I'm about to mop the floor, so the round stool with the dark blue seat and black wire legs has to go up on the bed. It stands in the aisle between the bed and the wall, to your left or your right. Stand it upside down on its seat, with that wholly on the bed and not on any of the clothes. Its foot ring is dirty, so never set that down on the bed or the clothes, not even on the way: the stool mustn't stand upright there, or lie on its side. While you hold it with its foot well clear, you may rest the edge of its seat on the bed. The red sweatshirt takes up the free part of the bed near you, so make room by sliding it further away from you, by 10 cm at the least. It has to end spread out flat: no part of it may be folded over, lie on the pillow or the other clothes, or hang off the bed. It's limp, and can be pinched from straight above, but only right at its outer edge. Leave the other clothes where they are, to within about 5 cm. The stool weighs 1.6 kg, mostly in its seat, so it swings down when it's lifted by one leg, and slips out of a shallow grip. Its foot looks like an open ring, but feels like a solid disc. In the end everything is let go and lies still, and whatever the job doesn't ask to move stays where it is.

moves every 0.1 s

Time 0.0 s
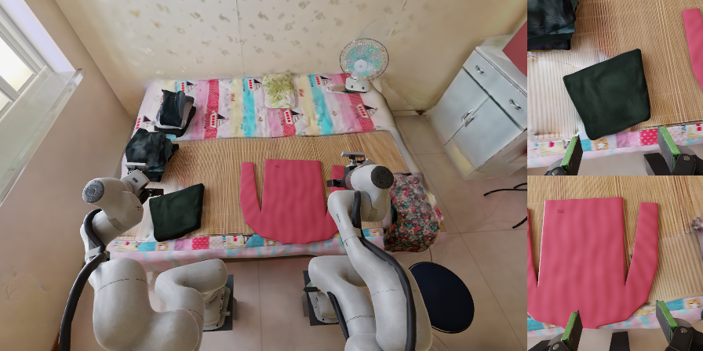C556 R580719387496588548600502505087e573676237 L374720379500588548600499503087e433665243

R505504503499501500460 L508503503499499500460
R510509506497501500460 L516506505498499500460
R518516512495502500460 L529511510496498500460
R522519516494502499469 L534514513495497500468
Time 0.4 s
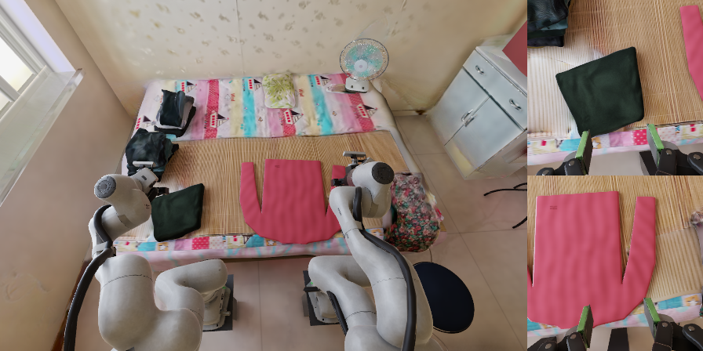C556 R585724390497590543600502502059e573671243 L382724382499590544600498505062e434664244

R528525519493502499479 L544520517494496501477
R530529520492503500490 L550524518493496500486
R532533521492503500500 L552528518493496500500
R530533521492503499500 L549529518493496500500
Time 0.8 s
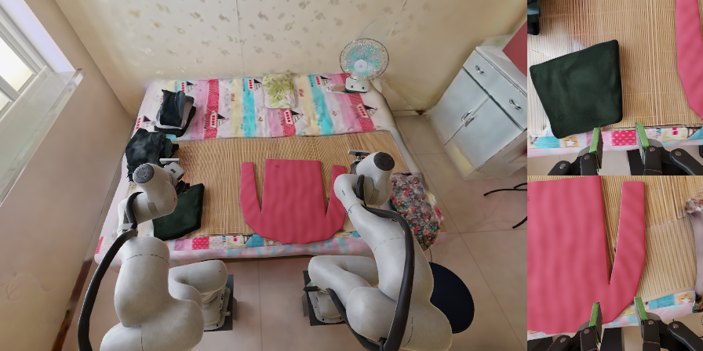C556 R596737398499595533600502498043e574658260 L402734389497594534599499510043e435659252

R528534519493503500500 L548531518494495500500
R528535518493502500500 L548533518494496499500
R527537518494502500500 L546535517494496499500
R524538518494502500500 L544537517494496499500
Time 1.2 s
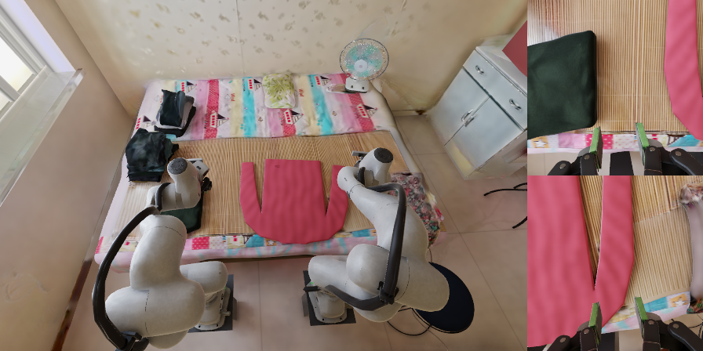C556 R607753405501597523600500494044e576650282 L422749396497597525599499516043e435653266

R521539517494502501500 L543538517494496500500
R521539516494502501500 L543539517494497500500
R520541516495502501500 L541541516494497499500
R518542515496502501500 L540543516495496499500
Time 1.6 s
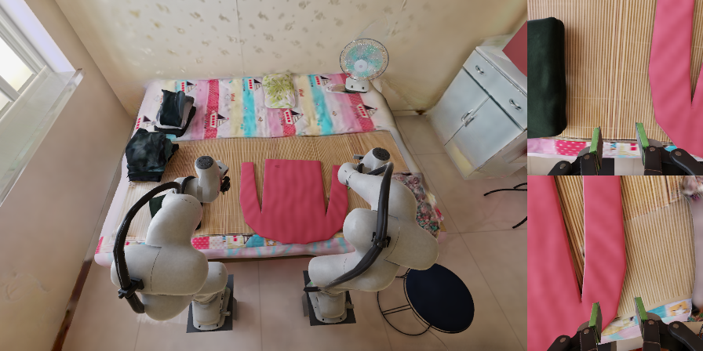C556 R615770411501599514600500490044e578649305 L439766403497599515598499521043e435649287

R517543513496502501500 L536546515495496499500
R516543512496502500500 L535547514496497500500
R514545512496501500500 L531549514496498500500
R513546512497501501500 L529551513496498500500
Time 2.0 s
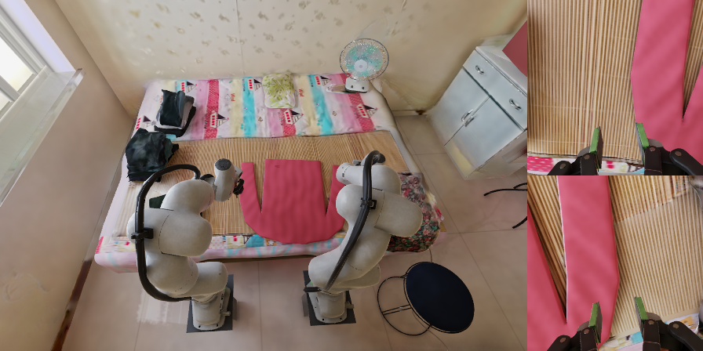C556 R621789415501600507599500488044e578653326 L453787408498600508597500525043e435650310

R511540510498501501500 L524546511497498499500
R509533508499501500500 L519539510498498499500
R505523505 L513527506
R504518504499500501500 L510521505
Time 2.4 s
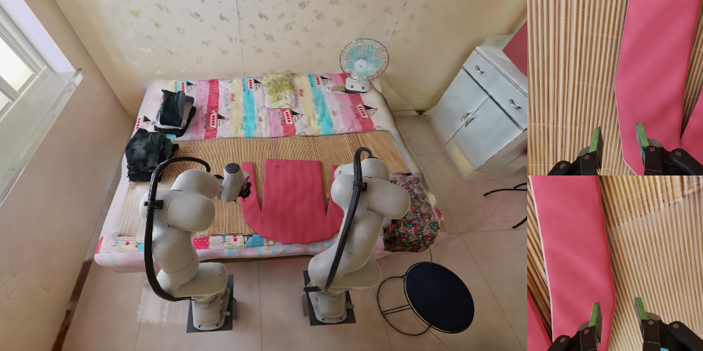C556 R624802418501600505599500486044e579659339 L460802411499600505596499527043e434656327

R503508503 L505510504
R501502502 L501503502
R499498501 L499498501
hold
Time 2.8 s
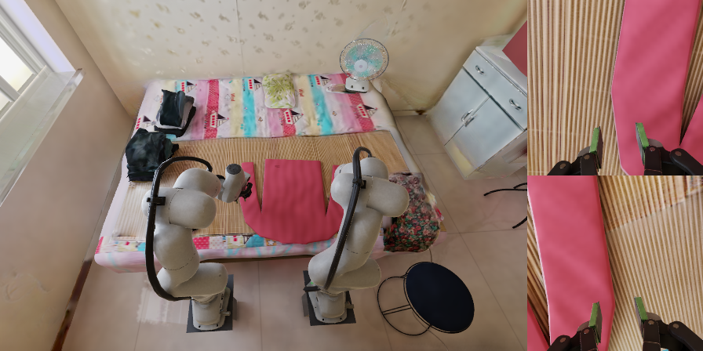C556 R625803419500600504599500486044e579661341 L461803412499600506596499527043e434657330

hold
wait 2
R497511500500501500500 L499510500499500500500
R494522500 L498522499499501500500
R496528501 L499528501
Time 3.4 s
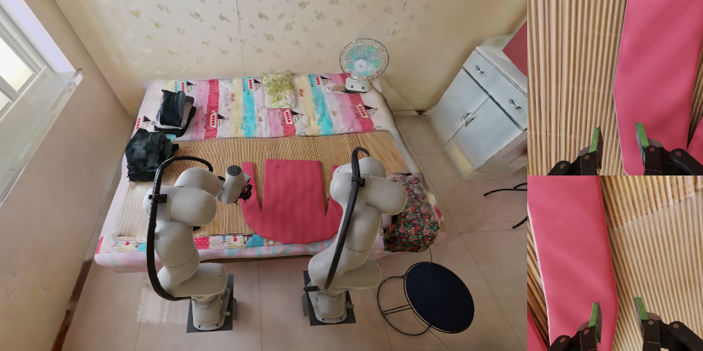C556 R623809418500600504599500486044e579662344 L461809411499600504596500527043e434659333

R499525502 L501526503
R502515502 L500516502
R501511501 L500512501
R501508501 L500508501
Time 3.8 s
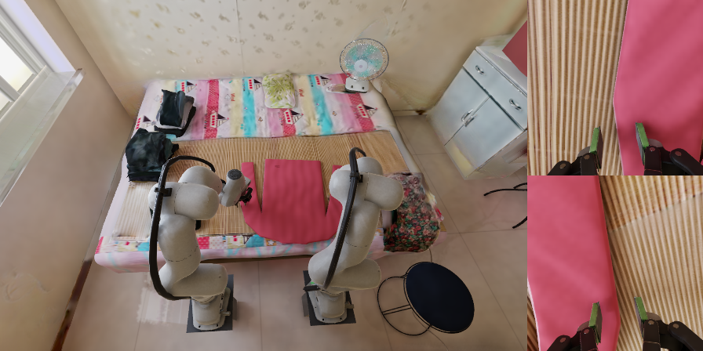C556 R623815418500600504599500486044e580666348 L460815411499600504596500526043e434663338

R500506502 L501506502
R501503502501501500460 L501503502500500500460
R501501501501501500460 L501502502500500500460
R501501500500500499460 L500502501500500500460
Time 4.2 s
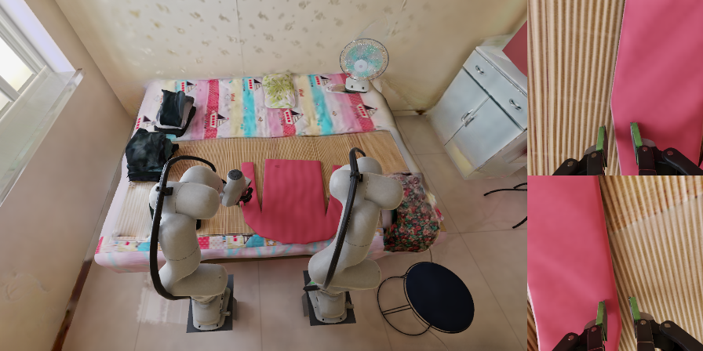C556 R623816419500600505599501485026e580666349 L461815412499600505596500526026e435663339

R501502499500500499469 L498503499500500500469
R501502499500500499479 L498504499500500500478
R505502499500500499489 L498504499500500500487
R504501499500500500490 L498503499499500500490
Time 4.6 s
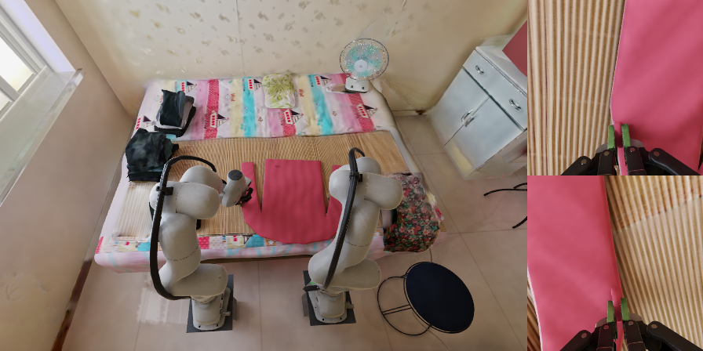C556 R622816419500600505599501485009e580666349 L461816412499600505596499526010e435663339

R504501499500500500490 L497503499499500500490
R504501499500500499490 L497502499499500500490
R504501499 L497502499
R504501499 L497502499
R504501499 L497502499
R504501499 L497502499
R504501499 L497502499
R504501499 L497502499
R504501499 L497502499
R504501499 L497502499
R504501499 L497502499
R504501499 L497502499
R504497507501500499490 L497498506501500501490
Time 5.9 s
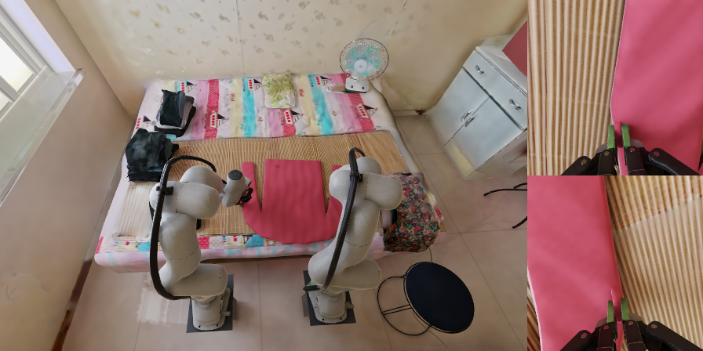C556 R622816419500600505599501485009e580666349 L461816412499600505596499526010e435664340

R504493514502500499490 L497494513502500501490
R504491527504500498490 L497492526504500501490
R503492533505501499490 L496493533504500502490
R503497543505501499490 L496497542504500502490
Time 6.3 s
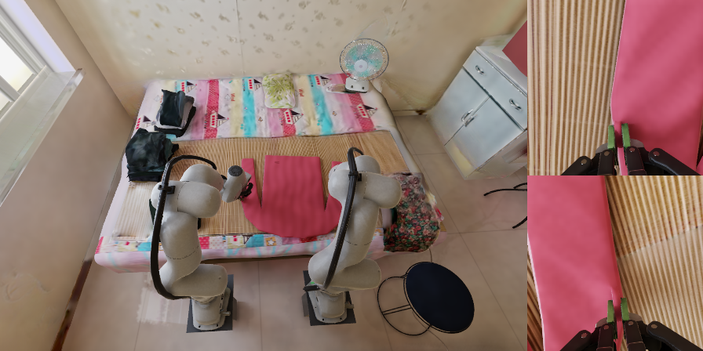C556 R621813429501599510599500485009e580668351 L461813422498599510596499526010e435665342

R504499549505500499490 L497499547504500502490
R504500553504500499490 L497500551504500501490
R503499551503501499490 L496500550503501501490
R504498551503501499490 L497499550502501501490
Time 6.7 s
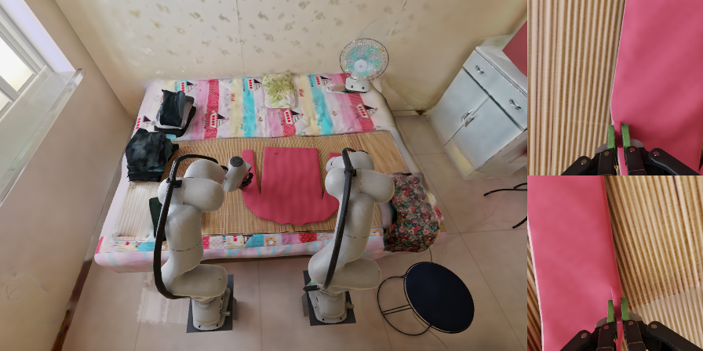C556 R621814449502599515599501485009e580676359 L460813442497599516596499526010e436672350

R504498552503500498490 L497499549502500501490
R504499552504500499490 L497500549502500501490
R504499551504500499490 L497500550503500501490
R504498551505501499490 L497500551504501502490
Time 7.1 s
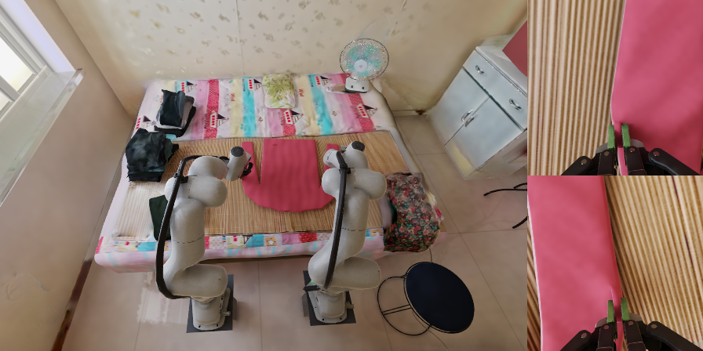C556 R620814469502598521599501485009e580686366 L459813462496598520596499526010e437682357

R504498551506501498490 L498500550505501502490
R504499552508500498490 L497500550507500502490
R504499552509500498490 L497500551508500503490
R504499552511501497490 L497500551510500503490
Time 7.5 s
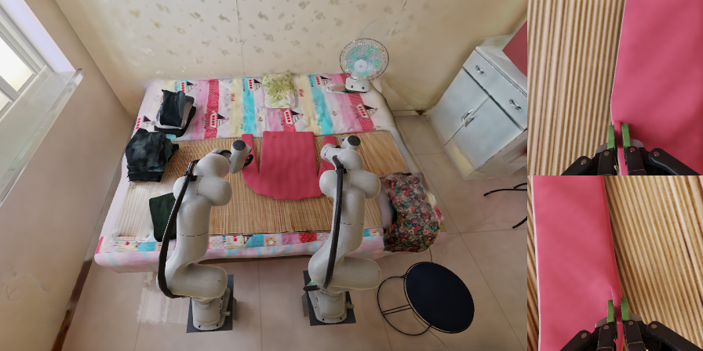C556 R619814490504595532599501485009e581697373 L458813482493595529597499526010e439693364

R504499552512501497490 L497500551511500503490
R502499553514500497490 L495500551513500503490
R503499553515500497490 L495501552514500504490
R505498553517500497490 L497501552515500505490
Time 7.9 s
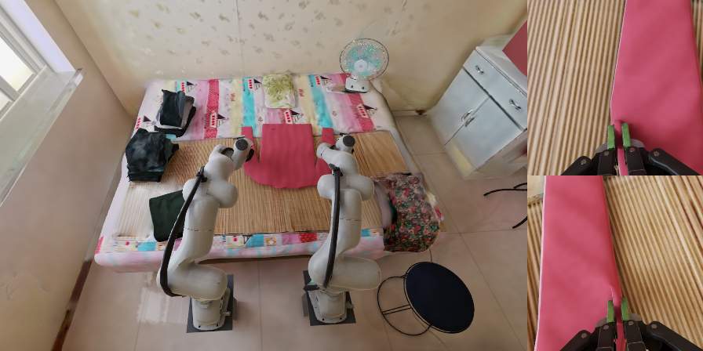C556 R618814510507586550599500485010e582713377 L457813502488588546597499526010e443707369

R504498552517501497490 L497500552515500505490
R504498544515500497490 L496500546514500504490
R502498536512500497490 L495500539512500503490
R503498524509500498490 L495501528509500502490
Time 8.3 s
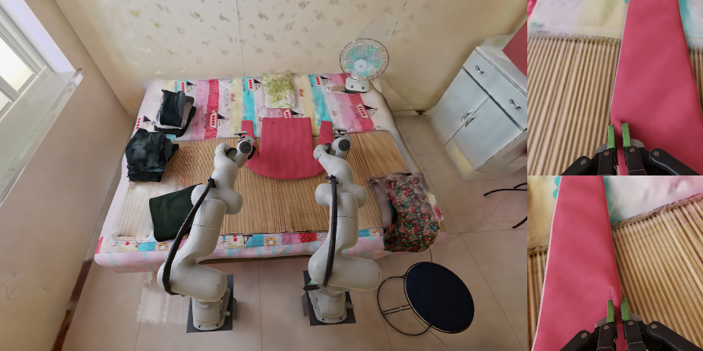C556 R617814526510575565599500485009e583733379 L457813519484578561597500525010e446726372

R504500517506500499490 L495502521507499502490
R504500507503501500530 L495501510503499501529
R503499502500501500530 L495500504501499501529
R503498499499500499529 L495498500500499500529
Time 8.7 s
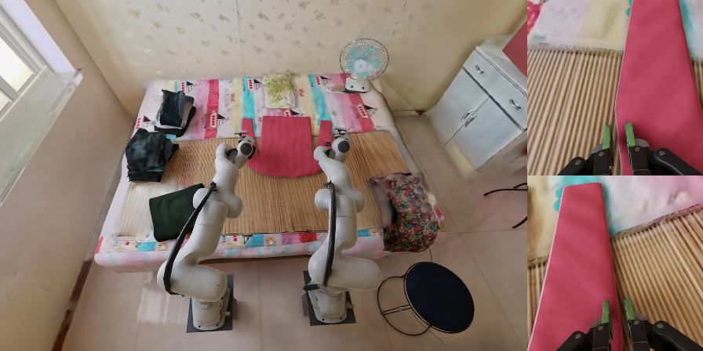C556 R619814529511572568599500485024e584742378 L455814522482575564597501526023e445734372

R499499500499500500520 L499498500500500499520
R496499501500500500510 L502498500500500499512
R496499501 L503499500
R497499501 L501498501
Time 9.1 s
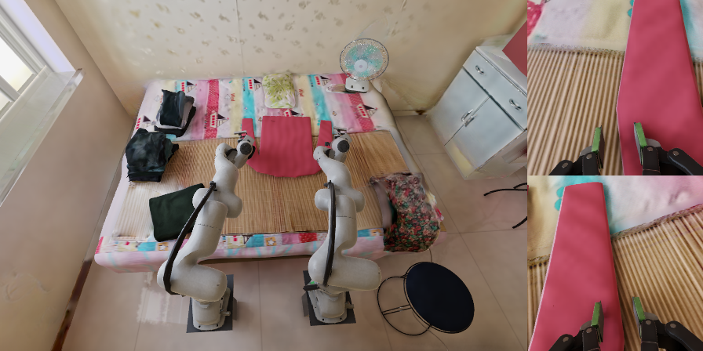C556 R618814529511572568599500485039e584741378 L455814522482575564597500526039e445733372

hold
hold
hold
hold
R500492497 L500490496
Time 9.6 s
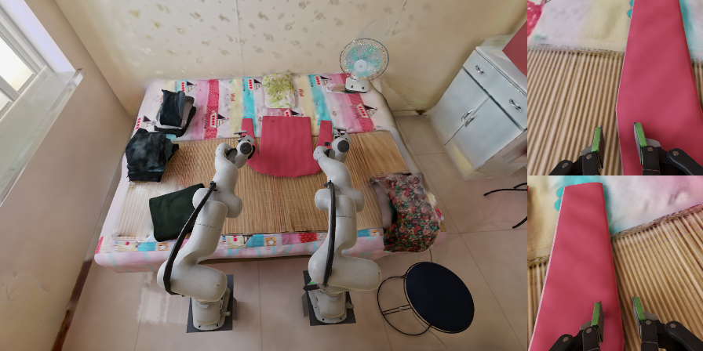C556 R618814529511572568599500485039e584739378 L455813522483575564597500526039e445731372

R500485495 L500481492
R499469488 L500467486
R499460483 L499462482
R500454469 L499459475
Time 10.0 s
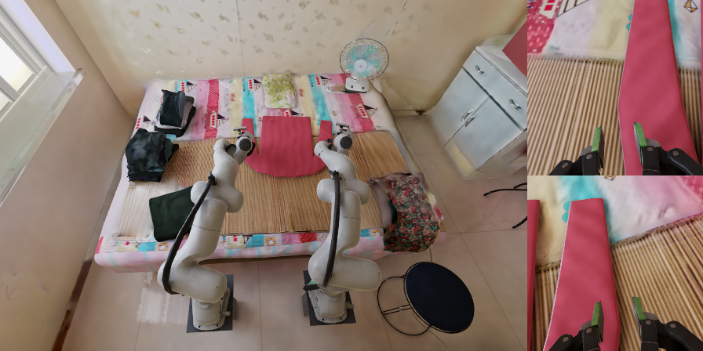C556 R619800525511572568599500484039e583718377 L456800517483575564597500526039e448713369

R501453460499500501500 L498458471
R505458450498503503540 L493457467499500500540
R509463446496505505540 L488458467498500500540
R514469444495508506540 L481461467497500499540
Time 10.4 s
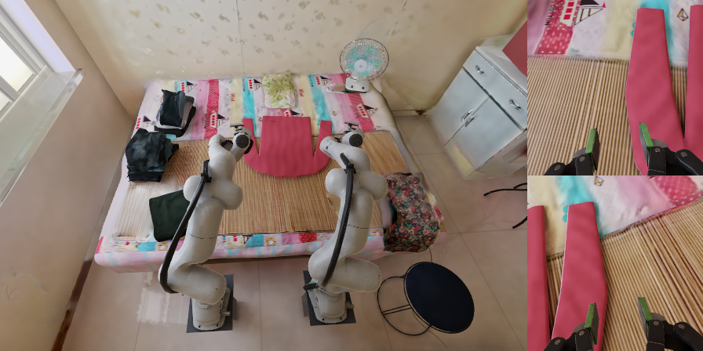C556 R623782505511575565598504479056e585689367 L453782505483576563596500526055e448690361

R515472444494509507536 L478464468497500499537
R517473444494510508526 L473467468496500499528
R519475443495511509517 L470468469495499499520
R522478443495511509507 L467470469494499498511
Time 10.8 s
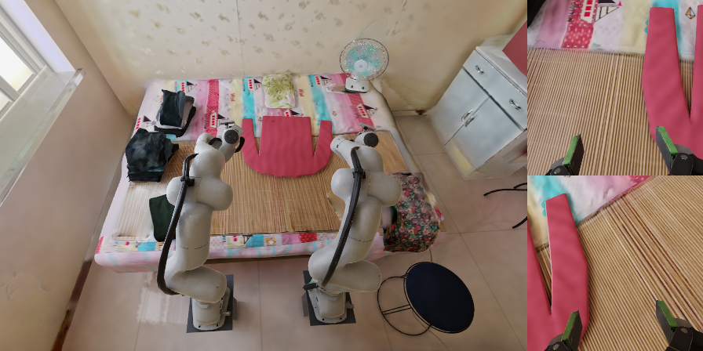C556 R632771483511582557592513463087e584670352 L442767493483580558596500527086e441673350

R522480443495512510500 L465473470493500498500
R523481444496512510500 L462477471493500498500
R524481444497512510500 L461478472493500498500
R525484444497513510500 L461480473493500498500
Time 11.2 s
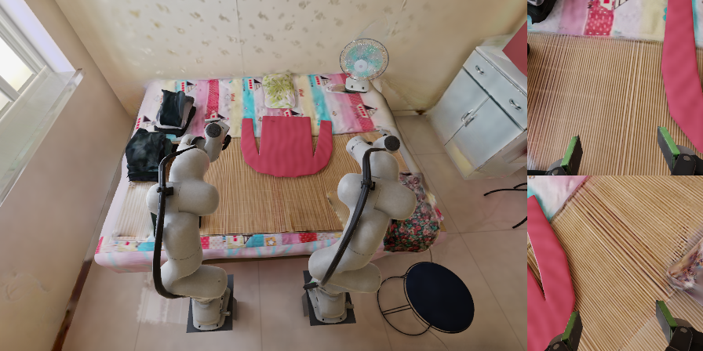C556 R644763459509587549580523445087e584660338 L426757481485585550596501528087e432663339

R526485445497514510500 L460481473493500497500
R526487445498514508500 L457484474493499497500
R528489444499514508500 L456486474492499498500
R528491444500515507500 L456488475492499498500
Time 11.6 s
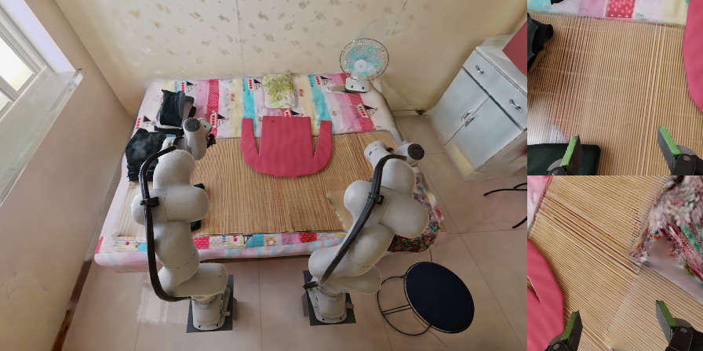C556 R657758436508589545563530428087e584654324 L408750469488591540596500529087e427658331

R529492445501515506500 L456489476492500498500
R530495446501516503500 L454491476493500498500
R531498446500517502500 L454492476493499497500
R535505450499520499500 L460494480493499498500
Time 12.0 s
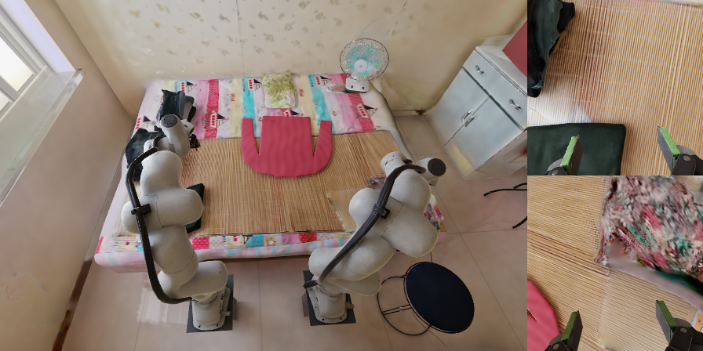C556 R672756413515589543541534415087e584651315 L390747458491595530596500530087e423656326

R538512452498521498500 L465496483494499498500
R541521456496522497500 L476498489496499499500
R542524458496523498500 L481499491497500499500
R542526460496523497500 L490500496
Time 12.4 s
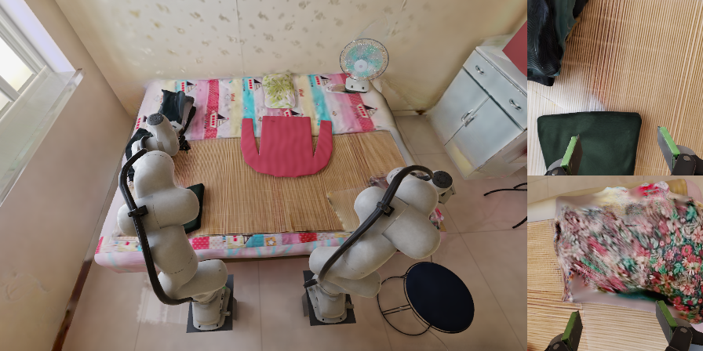C556 R690764395530590531511529405087e588652316 L380746453492597525595500530087e421656325

R539528459496522498500 L497500500
R533529455497522498500
R529527451498521499500
R521524448500518500500
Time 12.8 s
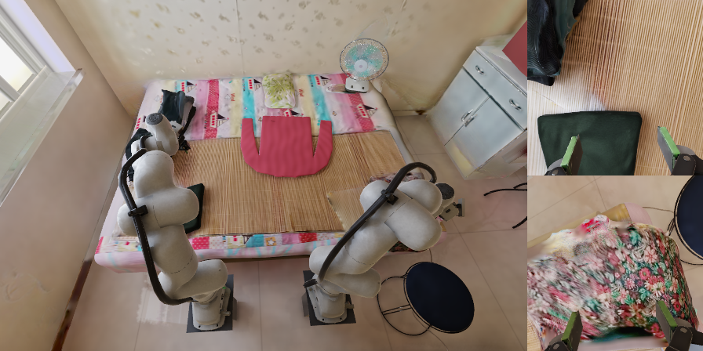C556 R703776375539591516480526405087e594655322 L380746453493597524595500530087e421656326

R516523445502516501500
R514520443506513501500
R512520443508511501500
R511517447509509501500
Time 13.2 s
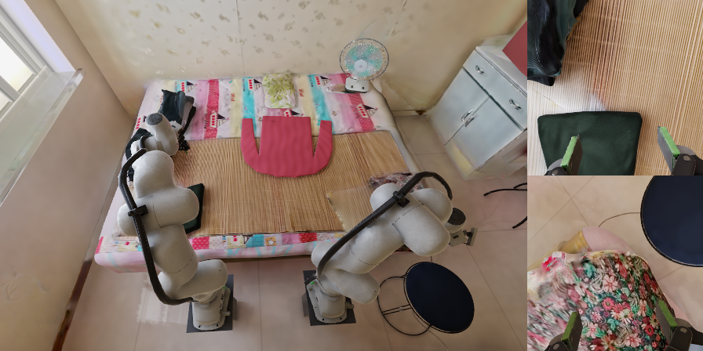C556 R710785350539591516460532414087e601657318 L380746453493597525595500530087e421656326

R510516453508507501500
R509514459509506501500
R509515458509506501500
R509516453511505500500
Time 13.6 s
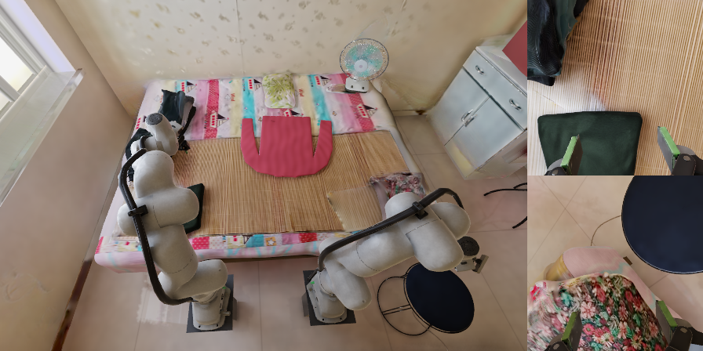C556 R713791331539589523451541423087e608658309 L380746453493597525595500530087e421656326

R510517450512506499500
R511519445514507497500
R511521445515506496500
R510524446516507494500
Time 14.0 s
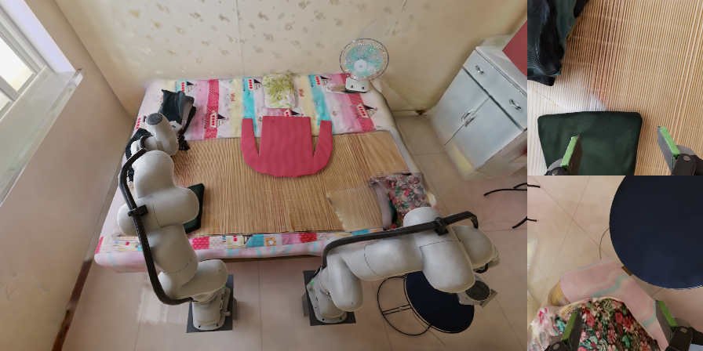C556 R717800307544582536444556439087e616663298 L380746453493597525595500530087e421656326

R510525445516508493500
R509528454514509491500
R508530463513511489500
R503532480510514487500
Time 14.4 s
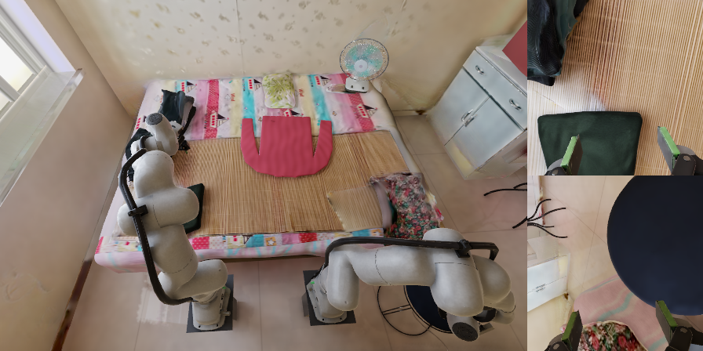C556 R720811289559567545444574462087e625670286 L380746453492597525595500530087e421656326

R498533491507515487500
R476532502505516487500
R458531505504516487500
R450525505502514488500
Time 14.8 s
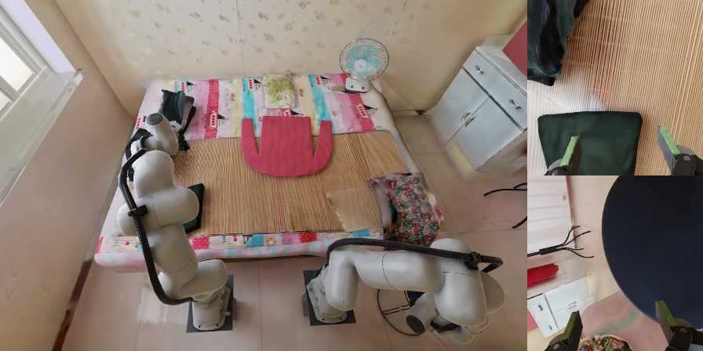C556 R708825289578552535451585482087e630677281 L380746453492597525595500530087e421656326

R456520505501512489500
R469515509501509492500
R472514509500508494500
R480510505499505496500
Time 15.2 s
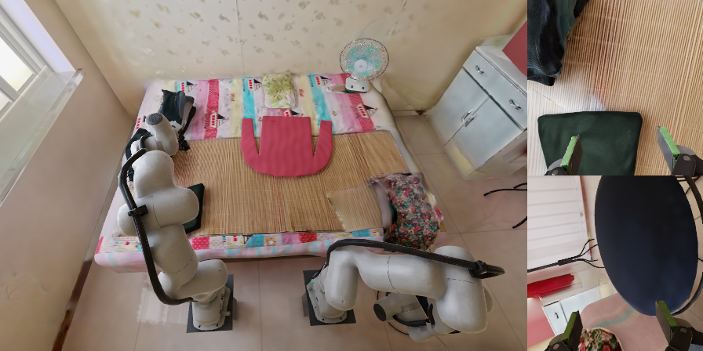C556 R694831292586543526458590489087e634683278 L380746453492597525595500530087e421656326

R486507503499504496500
R495503501499503498500
R499502500
R502500500
